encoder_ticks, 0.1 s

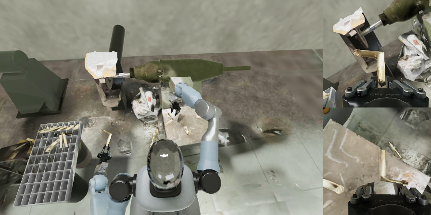R joints -133 -80 66 50 51 19 -65, 605 -111 100, -11 15 -98, 80 60 0, 41. L joints 117 -76 -71 -137 -7 9 19, 329 399 172, 94 5 -34, -14 -86 -49, 17. Camera -150 13 1352, 55 -2 -83, -5 -100 -1
539,1141,2797,2621,2634,2263,1309,41,3374,1183,1244,490,1973,2146,2262,17

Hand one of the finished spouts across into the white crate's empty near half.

531,1154,2830,2622,2604,2253,1299,42,3388,1131,1228,496,1901,2175,2195,0
